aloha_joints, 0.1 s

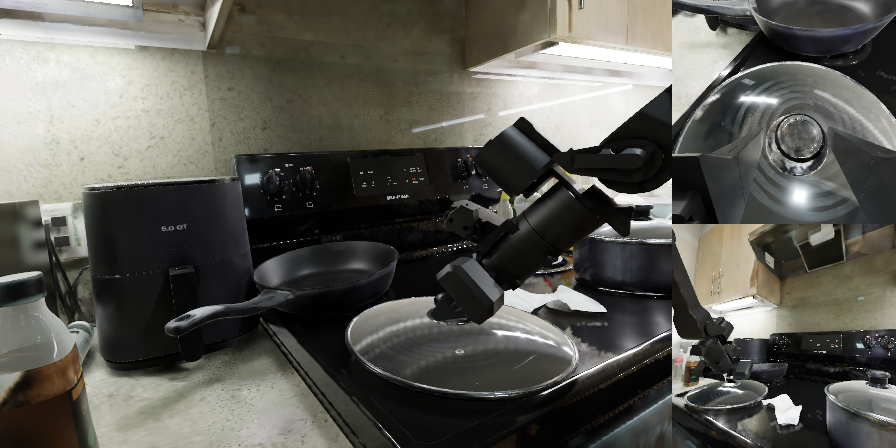R joints 16 88 35 9 1 0, 367 101 47, 70 18 -69, 26 -97 1, 60. Camera 81 463 219, 82 -56 -13, -57 -82 -7
[0.274, 1.535, 0.614, 0.161, 0.013, 0.004, 0.70]

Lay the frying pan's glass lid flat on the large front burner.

[0.273, 1.536, 0.613, 0.163, 0.013, 0.004, 0.69]
